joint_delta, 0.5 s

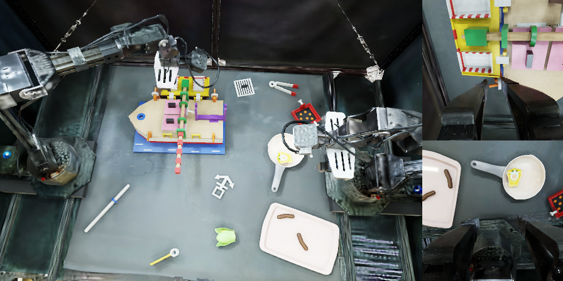R joints -5 -39 35 1 83 -4, 12 -275 233, 1 17 -99, 100 1 1, 48. L joints 35 13 -2 5 75 31, 264 138 153, 8 2 -100, -100 -3 -8, 15. Camera -208 -18 899, 35 2 -94, 6 -100 0

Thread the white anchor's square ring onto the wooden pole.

R509562473501481444501 L465454538497507471501
